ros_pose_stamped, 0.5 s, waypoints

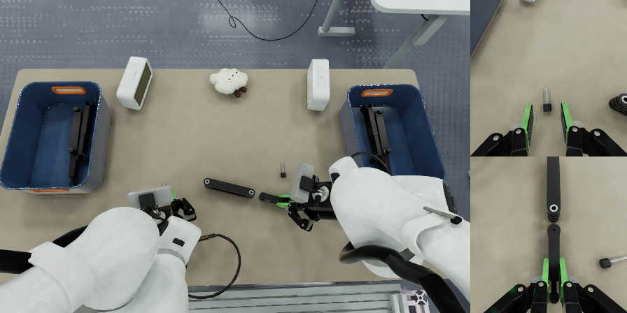R 422 -143 25, 17 62 -77, 96 -27 -1, 14. L 430 149 43, 71 17 -68, 23 -97 -1, 39. Camera 300 3 717, 33 -4 -94, -2 -100 3
right_pose: {position: {x: 0.4224, y: -0.1435, z: 0.0251}, orientation: {x: -0.751, y: -0.566, z: -0.268, w: 0.209}}
right_gripper: {position: 0.0143}
left_pose: {position: {x: 0.4296, y: 0.1489, z: 0.0433}, orientation: {x: -0.911, y: -0.103, z: -0.397, w: 0.051}}
left_gripper: {position: 0.0394}

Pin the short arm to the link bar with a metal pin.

right_pose: {position: {x: 0.4224, y: -0.1433, z: 0.0252}, orientation: {x: -0.751, y: -0.566, z: -0.269, w: 0.210}}
right_gripper: {position: 0.0003}
left_pose: {position: {x: 0.4418, y: 0.1520, z: 0.0185}, orientation: {x: -0.910, y: -0.111, z: -0.396, w: 0.055}}
left_gripper: {position: 0.0000}
